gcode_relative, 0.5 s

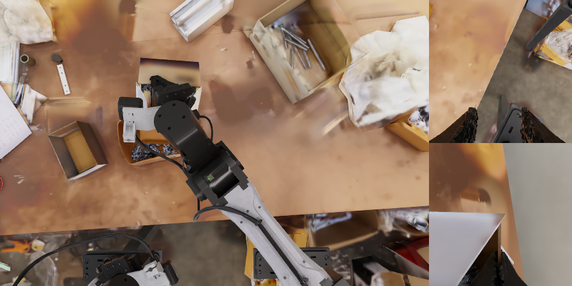R 445 100 247, 76 45 -47, 58 -14 80, 2. L 79 114 210, 21 -41 -89, -89 -45 0, 36. Camera 298 2 857, 4 -3 -100, -1 -100 3

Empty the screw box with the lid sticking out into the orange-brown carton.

T1 G91 G1 X-15.5 Y32.9 Z26.5 A-4.0 B-19.6 C8.3 S0.0
T2 G91 G1 X0.0 Y0.0 Z0.0 A0.0 B0.0 C0.0 S36.3
